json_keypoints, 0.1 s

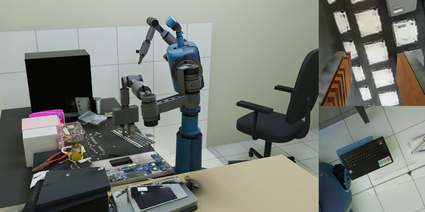R 324 -487 259, 36 7 -93, -6 -99 -9, 68. L 371 251 30, 0 0 -100, -91 -42 0, 23. Base. Camera 209 1979 819, -1 -94 -34, -100 1 0
{"right": {"points": [280.3, -494.6, 370.2, 326.7, -443.0, 262.9, 321.5, -530.4, 254.6]}, "left": {"points": [371.6, 250.9, 149.5, 351.5, 242.1, 29.6, 390.7, 260.2, 29.4]}, "base": [0.0, 0.0, 0.000]}

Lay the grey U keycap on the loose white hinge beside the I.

{"right": {"points": [280.3, -494.6, 370.3, 326.7, -442.9, 263.0, 321.5, -530.4, 254.8]}, "left": {"points": [376.3, 260.6, 149.7, 356.5, 253.2, 29.8, 395.3, 268.3, 29.6]}, "base": [-0.1, 0.0, 0.000]}
